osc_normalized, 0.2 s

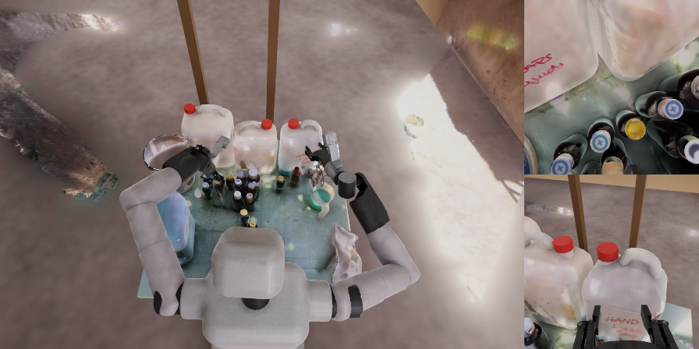R 608 -215 336, 88 32 -35, 34 -94 0, 49. L 576 200 123, 21 -11 -97, -45 -89 0, 44. Camera -166 -13 1310, 55 0 -84, 2 -100 1

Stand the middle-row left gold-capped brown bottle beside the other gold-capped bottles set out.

[0.000, 0.000, 0.000, 0.000, 0.000, 0.000, -0.41, 0.001, 0.001, -0.041, 0.004, -0.002, -0.002, -0.26]
